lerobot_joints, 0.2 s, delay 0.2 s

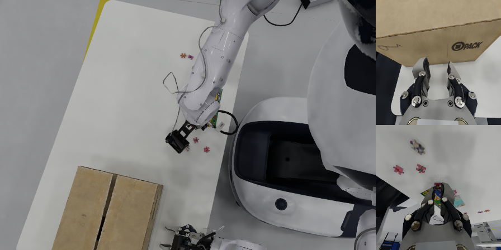R joints -10 -76 -9 -78 -25 18 67, 321 -26 37, -1 0 -100, 81 -59 -1, 12. L joints 88 -26 -54 -104 36 31 23, 351 340 113, 92 -5 -38, -10 -99 -11, 41. Camera 310 204 968, 4 -23 -97, -99 -16 0
{"right_j1.pos": -9.9, "right_j2.pos": -76.2, "right_j3.pos": -8.9, "right_j4.pos": -78.3, "right_j5.pos": -24.6, "right_j6.pos": 17.5, "right_j7.pos": 67.1, "right_grip.pos": 11, "left_j1.pos": 88.3, "left_j2.pos": -26.2, "left_j3.pos": -53.7, "left_j4.pos": -104.1, "left_j5.pos": 36.0, "left_j6.pos": 30.5, "left_j7.pos": 23.3, "left_grip.pos": 38}

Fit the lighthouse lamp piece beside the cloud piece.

{"right_j1.pos": -21.2, "right_j2.pos": -66.3, "right_j3.pos": 6.5, "right_j4.pos": -81.9, "right_j5.pos": -19.8, "right_j6.pos": 45.7, "right_j7.pos": 62.7, "right_grip.pos": 8, "left_j1.pos": 88.3, "left_j2.pos": -26.2, "left_j3.pos": -53.7, "left_j4.pos": -104.1, "left_j5.pos": 36.0, "left_j6.pos": 30.5, "left_j7.pos": 23.3, "left_grip.pos": 39}
